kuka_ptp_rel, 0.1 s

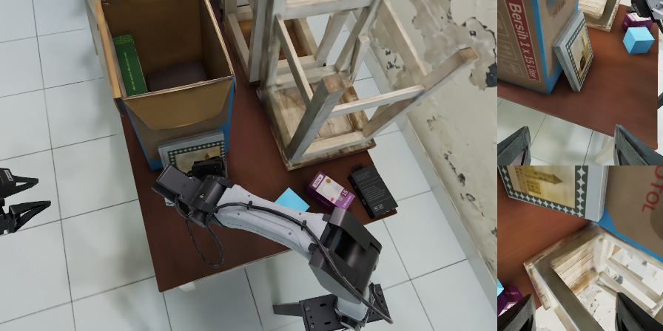R joints 50 114 86 -45 43 -45, 362 -53 294, 66 -28 -69, 74 9 67, 54. L joints 27 103 78 -70 60 91, 343 321 356, 35 -79 -50, -89 -45 8, 58. Camera 61 5 1075, 36 -16 -92, -19 -98 10

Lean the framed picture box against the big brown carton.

END
